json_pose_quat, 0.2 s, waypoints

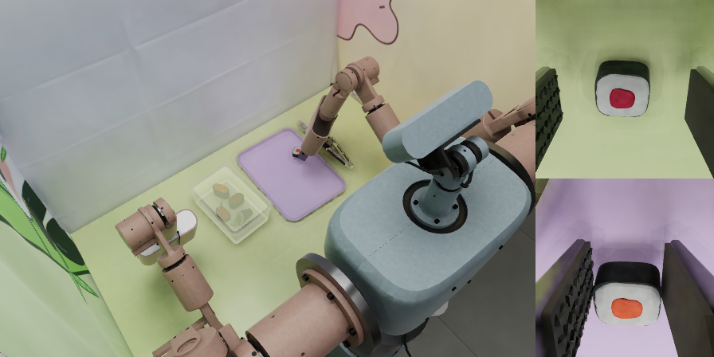R 500 -220 32, 22 15 -96, -57 82 0, 29. L 455 274 43, 26 1 -97, 0 100 0, 55. Camera -147 418 1180, 45 -35 -82, -61 -79 0
{"right": {"position": [0.500, -0.220, 0.032], "rotation": [0.128, -0.293, 0.947, 0.040], "gripper": 0.029}, "left": {"position": [0.455, 0.274, 0.043], "rotation": [0.132, -0.001, 0.991, 0.002], "gripper": 0.055}}

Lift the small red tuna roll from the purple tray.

{"right": {"position": [0.514, -0.160, 0.069], "rotation": [0.157, -0.407, 0.899, 0.051], "gripper": 0.023}, "left": {"rotation": [0.131, 0.001, 0.991, 0.004], "gripper": 0.056}}
